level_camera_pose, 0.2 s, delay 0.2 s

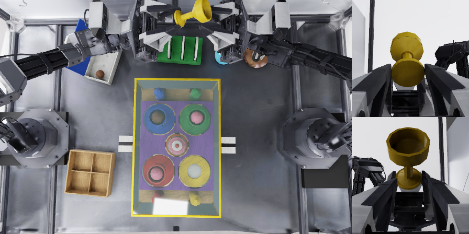R 60 511 262, -82 -57 1, 1 1 100, 32. L -6 499 257, 82 -57 0, -1 -2 -100, 35. Camera 865, -1 100 9, 100 1 0
R515628316418443501501501600032 L499625314582443500499498400035

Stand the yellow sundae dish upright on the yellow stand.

R515628316418443501501500600032 L498624314582442500500499400024
